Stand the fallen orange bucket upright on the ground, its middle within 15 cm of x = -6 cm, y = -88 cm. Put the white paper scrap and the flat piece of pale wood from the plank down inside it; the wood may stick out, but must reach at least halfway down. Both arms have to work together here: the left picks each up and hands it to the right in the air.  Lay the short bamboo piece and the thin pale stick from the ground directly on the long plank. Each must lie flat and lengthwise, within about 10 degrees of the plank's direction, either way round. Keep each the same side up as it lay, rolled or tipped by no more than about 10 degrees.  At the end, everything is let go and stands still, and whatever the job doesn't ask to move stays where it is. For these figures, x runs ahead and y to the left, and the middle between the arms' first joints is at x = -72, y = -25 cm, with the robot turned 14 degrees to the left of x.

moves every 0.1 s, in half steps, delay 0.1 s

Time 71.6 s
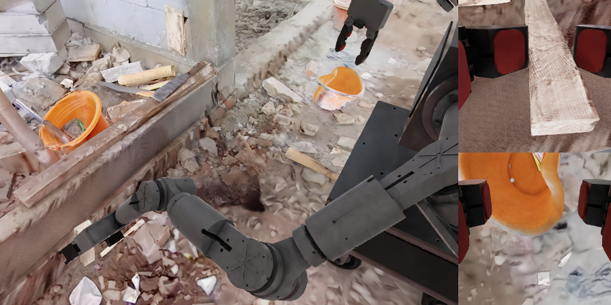C544 R654687620492599510439487579106e708602566 L399720376444580522436476427011e512615307

hold
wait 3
L500502500
L500504500
hold
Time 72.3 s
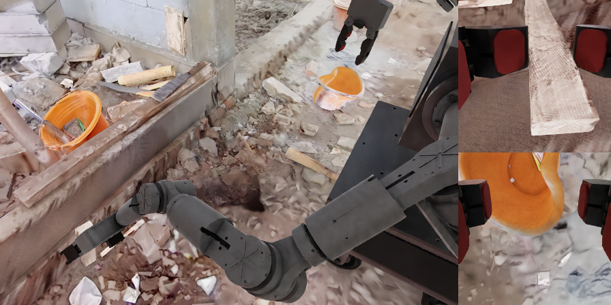C544 R654687620492599510439487579106e708602566 L399720376444580523437476426011e512614307

L500502500
L500504500
hold
L500504500
L500504500
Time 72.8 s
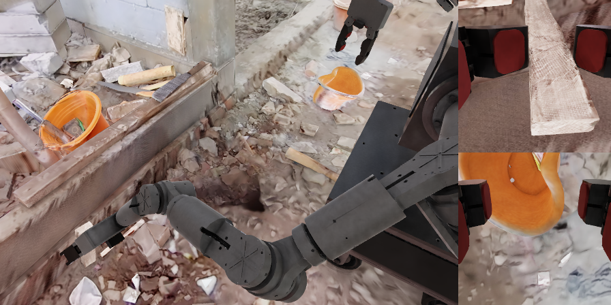C544 R654687620492599510439487579106e708602566 L399721376444580523437476426011e512614308

hold
L500504500
L502506500
hold
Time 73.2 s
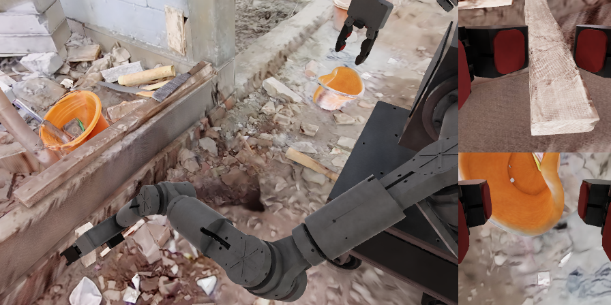C544 R654687620492599510439487579106e708602566 L399722376444580522437476426011e512615308

L500502500
L498504500
hold
L502502500
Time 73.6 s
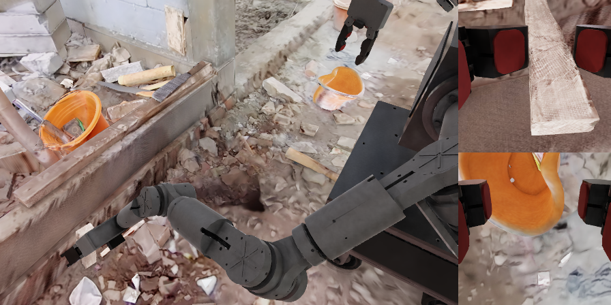C544 R654687620492599510439487579106e708602566 L399722376444580522437476426011e512615308

L501504502
L500502500
L500502500
L500504500
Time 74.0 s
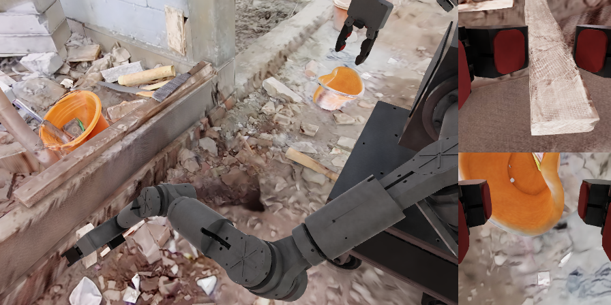C544 R654687620492599510439487579106e708602566 L399723376444580523437476426011e512615308

hold
L500504500
L500504500
L500500500
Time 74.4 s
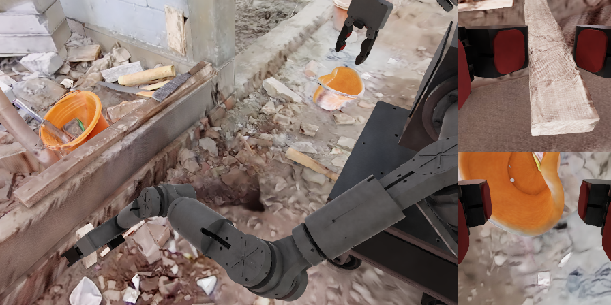C544 R654687620492599510439487579106e708602566 L399723376444580523437476426011e512615309

L500500500
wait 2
L508498510
L514496518
L518498521
L517500523
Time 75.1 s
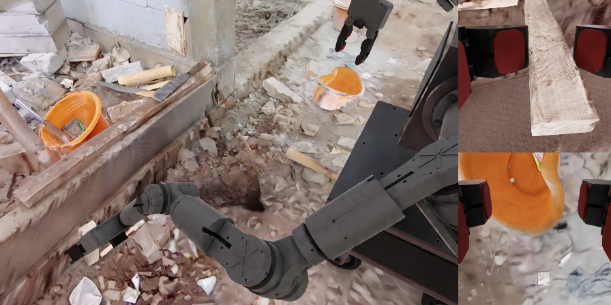C544 R654687620492599510439487579106e708602566 L401722380444579523437476426011e512616309

L514500520
L514500518
L512500517
L512500517
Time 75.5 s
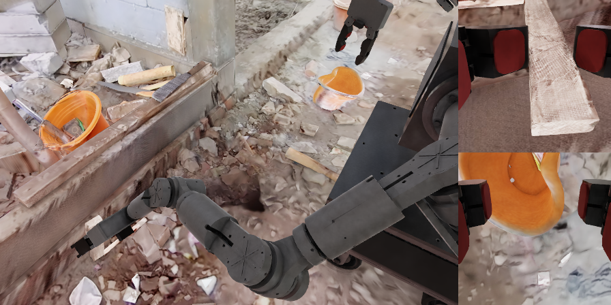C544 R654687620492599510439487579106e708602566 L404723384444580523437476426011e513617310

L514500518
L515500516498500500497
L512500517
L512500517
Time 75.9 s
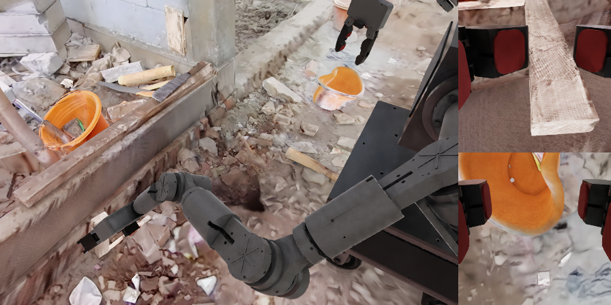C544 R654687620492599510439487579106e708602566 L407723387444580522437476427011e513619312

L514500518e507516512
L512500517499500498497e507516514
L514502518
L514500520
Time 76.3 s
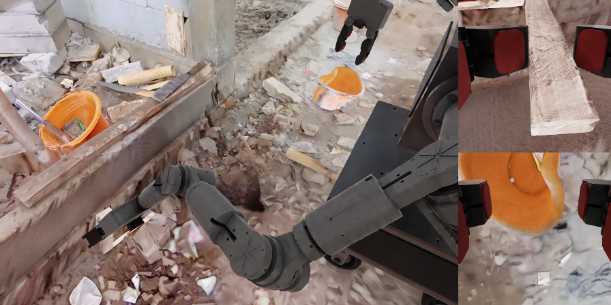C544 R654687620492599510439487579106e708602566 L410723391445581522436476427011e514621314

L514500518
L513500515
L508500510
hold
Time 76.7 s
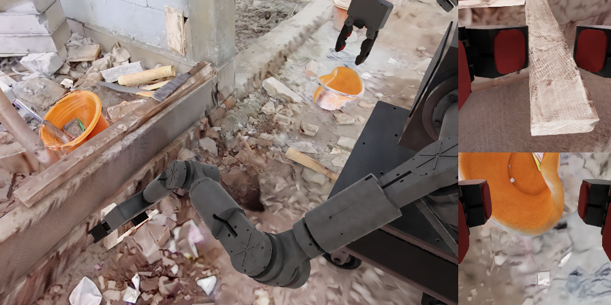C544 R654687620492599510439487579106e708602566 L412723395445581522436476427011e514621316

hold
hold
L506500510499500498497
L514502520
L518500527
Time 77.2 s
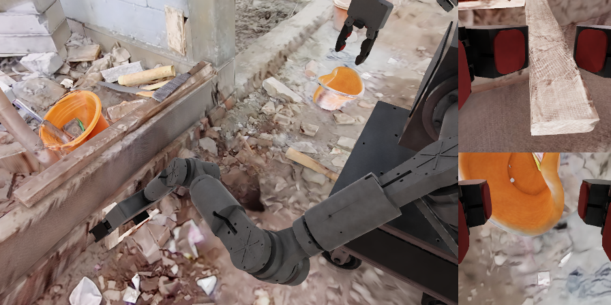C544 R654687620492599510439487579106e708602566 L413723395446581521436476427011e514621317

L519500525498500500497
L517500525
L516498527499502498497
L518498527e509516523
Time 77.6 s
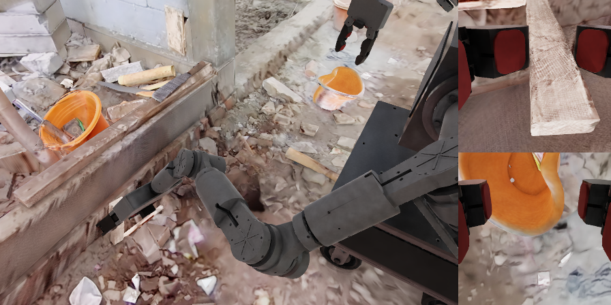C544 R654687620492599510439487579106e708602566 L418723402447582520435476428011e515623322

L518500527e513520522
L519502525
L517500525
L519500525499500498497
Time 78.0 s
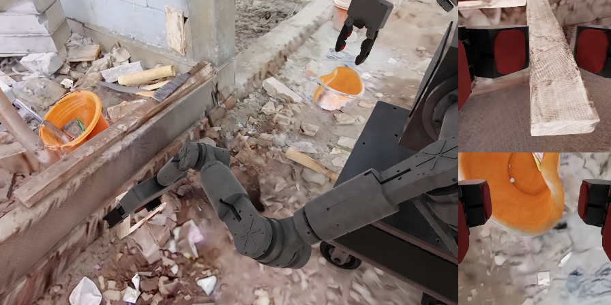C544 R654687620492599510439487579106e708602566 L421723407447582520435476428011e516624326

L519500525
L518500527
L518500527
L517498525499500498497
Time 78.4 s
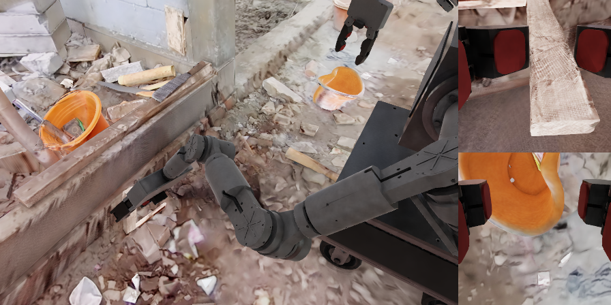C544 R654687620492599510439487579106e708602566 L425723412448583519435476428011e517625331

L517498525e512510528
L510498517e511514515
L505502505
hold
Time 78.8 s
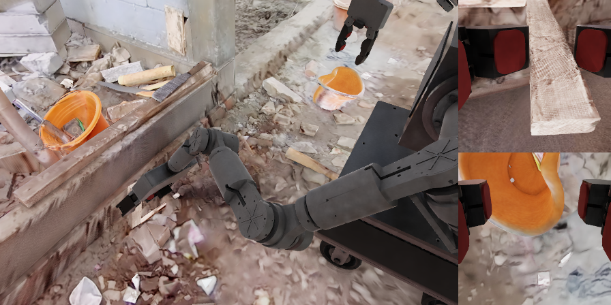C544 R654687620492599510439487579106e708602566 L428722416449584520434477428011e518626334

hold
hold
L507498512500502502497
L517498525
L522500528500502500497
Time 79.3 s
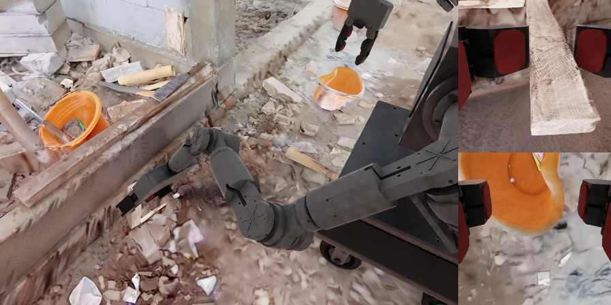C544 R654687620492599510439487579106e708602566 L429723418448583519434476429011e519626335

L522500528
L523500526
L522500528502502500497e515516516
L520500527e516516518
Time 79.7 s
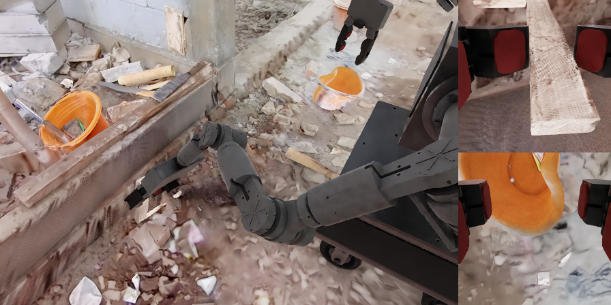C544 R654687620492599510439487579106e708602566 L433722424449583520433476430011e520627339

L522500528
L522500528
L521500526
L522500528500502500497
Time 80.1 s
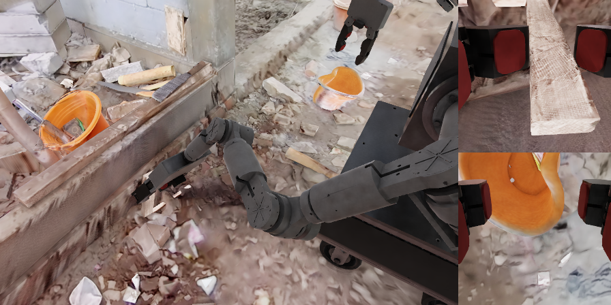C544 R654687620492599510439487579106e708602566 L439722430449583521433476430011e523629343

L522500528
L522498528
L520498527e519510525
L520500527500502500497e521510526
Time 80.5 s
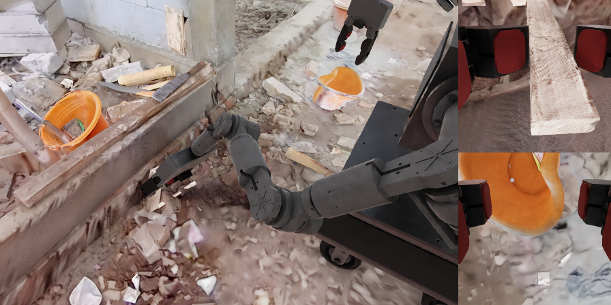C544 R654687620492599510439487579106e708602566 L443722435449583522432476430011e525630347

L522500528
L513500515
L503500505
hold
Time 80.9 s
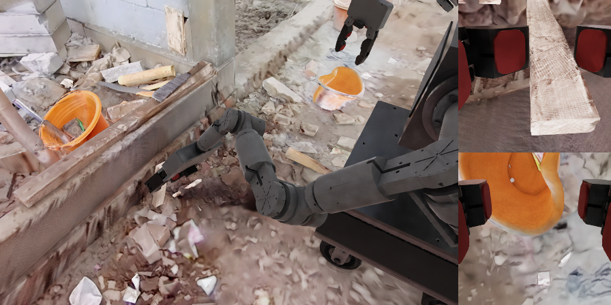C544 R654687620492599510439487579106e708602566 L446722440449583522431476431011e528631351

hold
hold
L510500511
L521500524
L524500528
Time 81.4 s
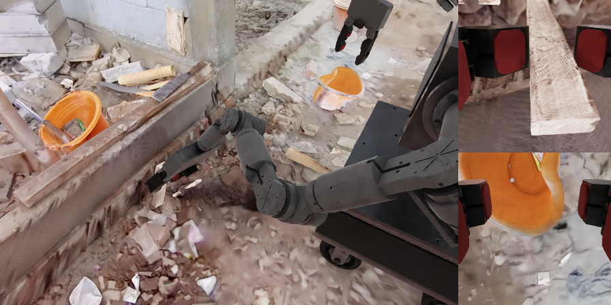C544 R654687620492599510439487579106e708602566 L448723441449583521432476431011e528631352

L524500528
L524500528500502500497
L524500530
L522500528e520506521
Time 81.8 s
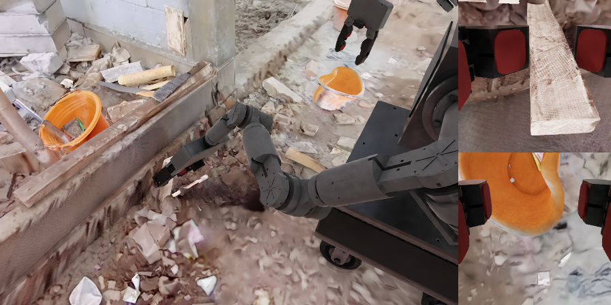C544 R654687620492599510439487579106e708602566 L453723448449583522431476432011e531631357

L522500528501502502497e520508519
L522500530
L522502528
L524500530
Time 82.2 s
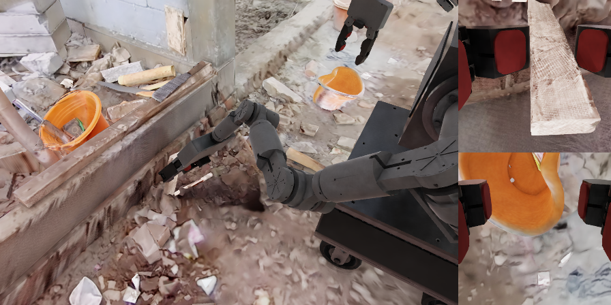C544 R654687620492599510439487579106e708602566 L458723453448583523431475432011e534631362

L524500530
L512500517
L503498505
hold
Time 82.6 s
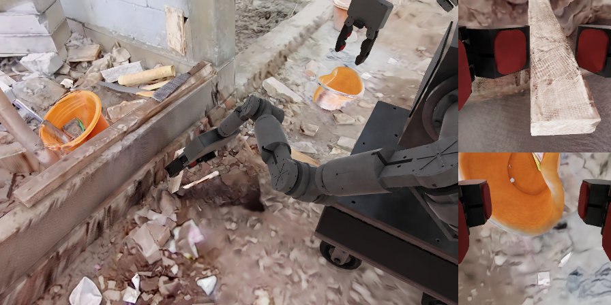C544 R654687620492599510439487579106e708602566 L461723458449583523431476432011e536629365

hold
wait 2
L498488500
L495474497
L521468515502502499497
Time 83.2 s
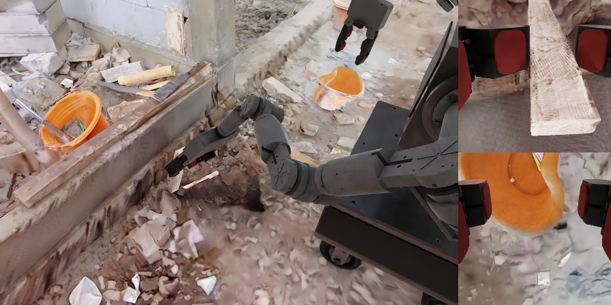C544 R654687620492599510439487579106e708602566 L460720457449583523431476432011e536629365

L547470534505504497497
L568482551505506497497
L580496560505506495497
L584500561505506495497
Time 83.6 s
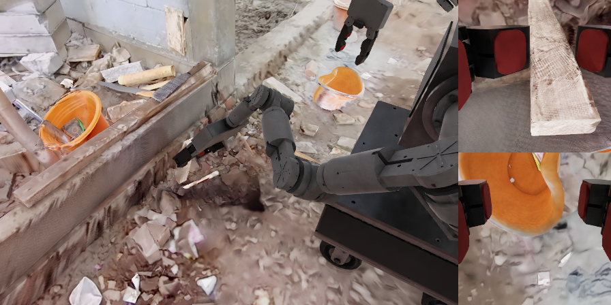C544 R654687620492599510439487579106e708602566 L471716466451583527428479434011e538629367

L584500561507506496497
L582498563507506496497
L582500561505506497497
L562514548
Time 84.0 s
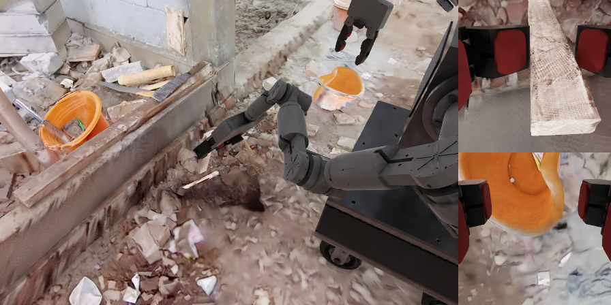C544 R654687620492599510439487579106e708602566 L491715480455583534424485436011e546630373

L542528533503502497497
L520532513
L505530503
L507516489
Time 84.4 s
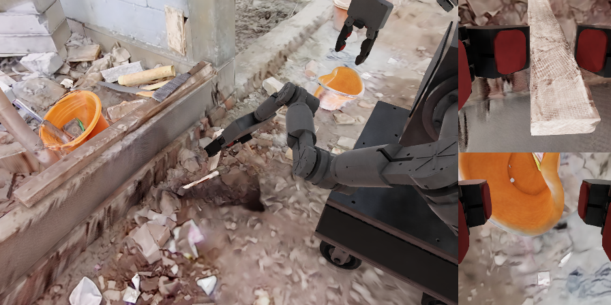C544 R654687620492599510439487579106e708602566 L496722484457583535424487437011e550631375

L513504479
L518502467
L520502460
L518502461496500499497
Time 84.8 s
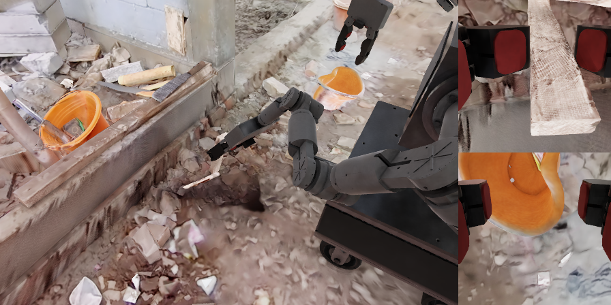C544 R654687620492599510439487579106e708602566 L500722478457583536423487437011e550636371

L515502463e511524480
L513500464499500498497e512528476
L513502464
L507502461496500499497
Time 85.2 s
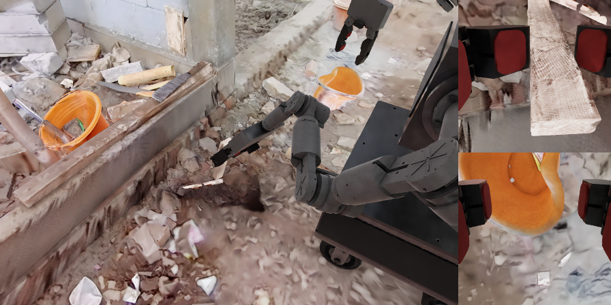C544 R654687620492599510439487579106e708602566 L503722471458584534423488437011e551641365

L505502460
L503502462499500498497
L503502462
L500500459497500497497
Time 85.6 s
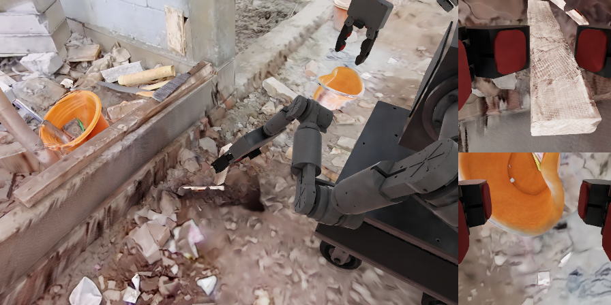C544 R654687620492599510439487579106e708602566 L504722463459585533423488437011e550645359

L496502458e507516479
L495502462e510518478
L495502462498500500497
L495500476
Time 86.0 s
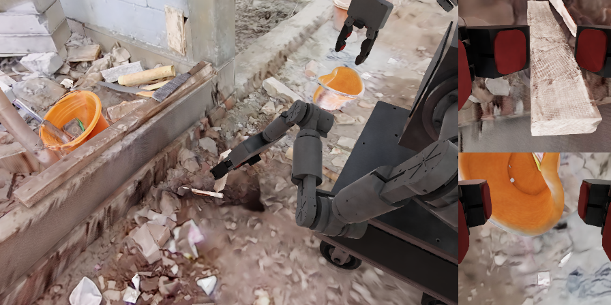C544 R654687620492599510439487579106e708602566 L503722454460586531423487438011e550648355

L499500494
hold
hold
L489500485499502498497
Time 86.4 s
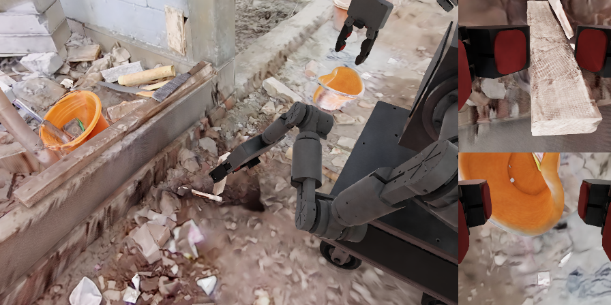C544 R654687620492599510439487579106e708602566 L503722453460586531423487438011e549649352

L478500470499504498497
L477500466
L484500465498504500497
L485500468
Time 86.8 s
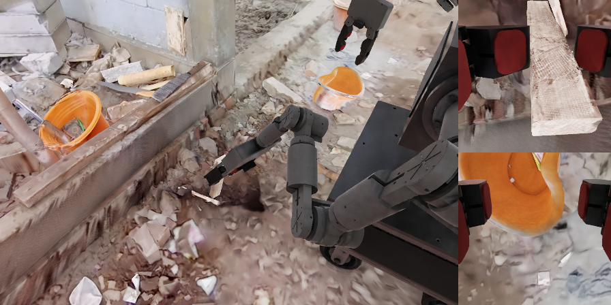C544 R654687620492599510439487579106e708602566 L499722447462587532421487440011e547650347

L483500467500504500497e505514470
L481502469e506514468
L481504469500504500497
L478500472
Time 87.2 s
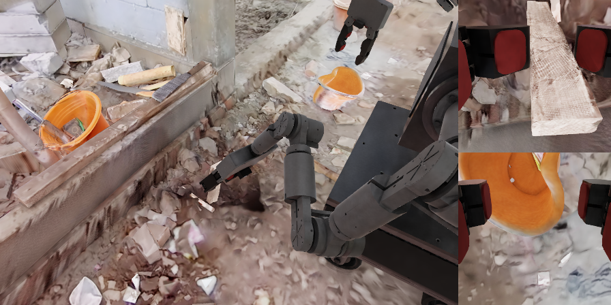C544 R654687620492599510439487579106e708602566 L495722440463587532419487442011e546651341

L476500474500504500497
L476500474
L476500474500504500497
L492490492e475486486
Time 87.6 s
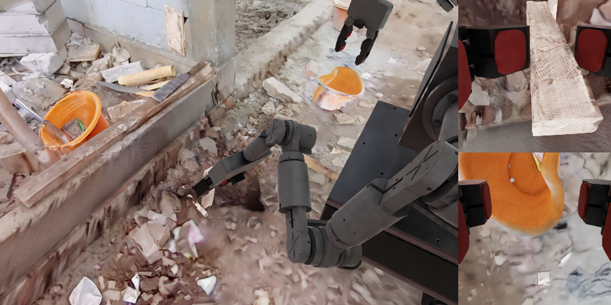C544 R654687620492599510439487579106e708602566 L490722434464587533418487444011e543650336

L508480508e480486507
L504450515
L494426515
L491438512
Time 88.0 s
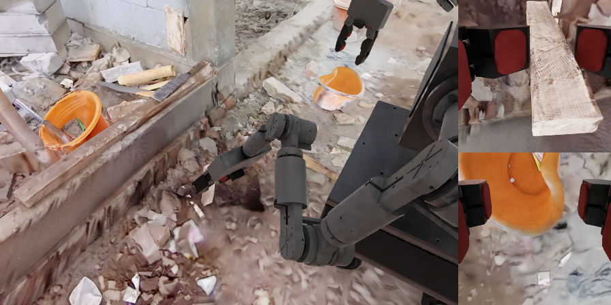C544 R654687620492599510439487579106e708602566 L490712436464587533418487445011e539647337

L494458507
L498482501e484484506
L500496502e488490499
hold
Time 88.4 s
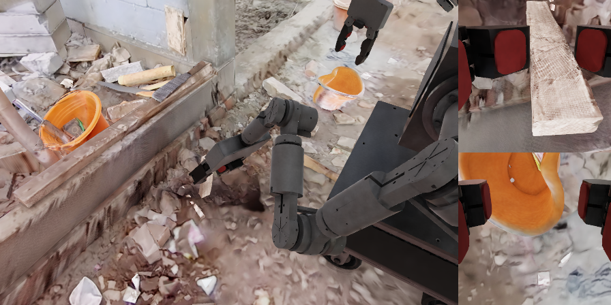C544 R654687620492599510439487579106e708602566 L489707437464587534418487445011e536644340

hold
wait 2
R490498489498498501500 L508502508502500499497
R482496481495496503500 L519506517505500495497
R461492458491494504500 L539512536512500484497
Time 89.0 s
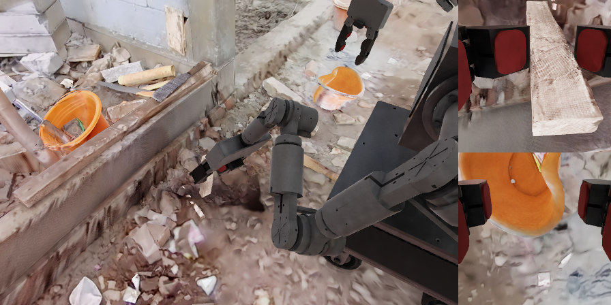C544 R653687619492599509439487578106e707602566 L490708438465587535418488445011e536644340

R441488436488490507500 L557514553518500478497
R425484420485486511500 L578508570523500473497
R417482410483484510500 L590504579528500468497e508510483
R414480405483484510500 L591490582529500466497e503508480
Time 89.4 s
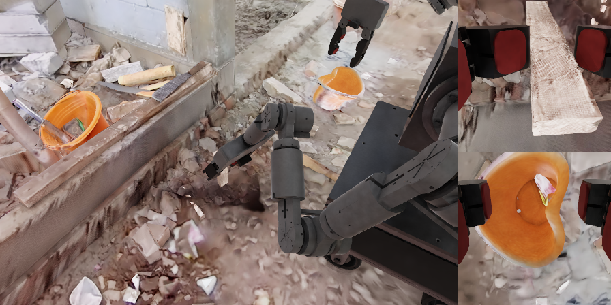C544 R637684602484599497432492573106e700605566 L507709454483585550418516445011e540648339

R413478407483484512500 L590478579529500466497
R415478408483484512500 L588464579531502466497
R416478406483484512500 L587454574531502466497
R416478406483484512500 L577432564530498460497
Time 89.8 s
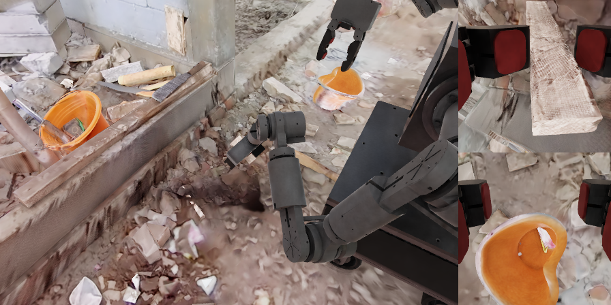C544 R619679582477596482424494565106e689608565 L525702470503573568426547452011e543650336

R416476404483484512500 L571416554529496456497e499502485
R416476404483484512500e454500493 L567418545523488446497e500502490
R416476406483484512500e455498491 L563428536518484434497
R416474406483484512500 L554446523509478428497
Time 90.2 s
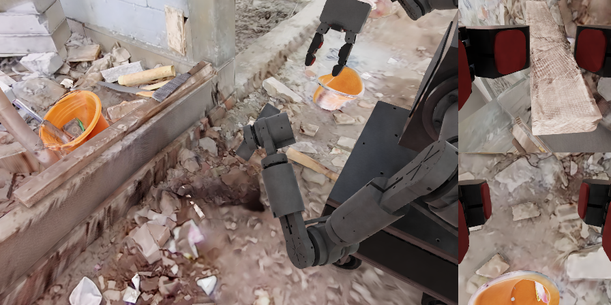C544 R601674561472590466418495556106e678609563 L539685480523554581456580459011e546652335

R416472406483484512500 L551464510502476424497
R418472404482484514500 L537480499494474424497
R418472404482484514500 L529494489486474423497
R418472404482484514500 L517492488482474422497
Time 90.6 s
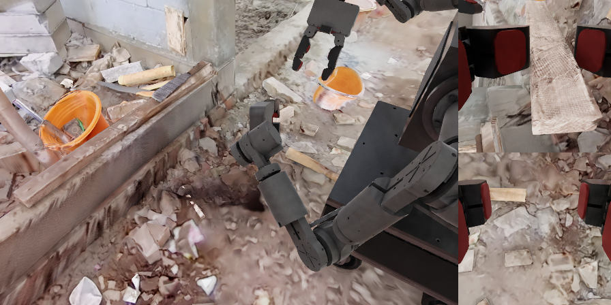C544 R584668541468581451412494547106e666610559 L547680480534541585516586452012e552655336

R418470404484484515500 L509488488480474421497
R428474417485486513500 L500484492480472421497
R435476427487488511500 L493480494481472424497e503502495
R456484450492492506500 L491482496483478432497e496500491
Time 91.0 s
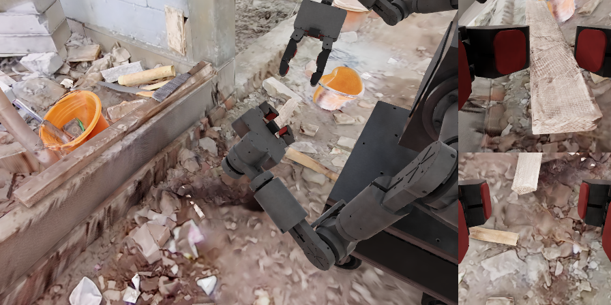C544 R568663523467572439408490539106e655610554 L548677478538532587569552450012e555656337

R475490469495494503500 L486486497485482441497
R489496487 L488488499491486461497
R497498497e505498503 L494492499495492478497
Re509500504 L498496500497496489497
